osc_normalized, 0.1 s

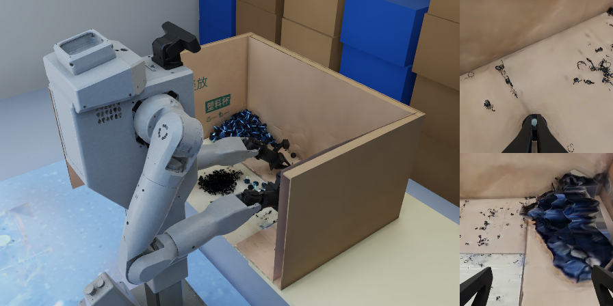R 442 -239 140, 93 2 -36, 1 -100 -2, 89. L 684 24 24, 71 -42 -56, -51 -86 0, 5. Camera -571 -1246 1305, 49 67 -56, 81 -59 0

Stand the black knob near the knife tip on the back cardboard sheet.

[0.000, 0.000, 0.000, 0.000, 0.000, 0.000, -0.98, 0.003, 0.006, 0.000, 0.003, -0.003, 0.000, 0.33]
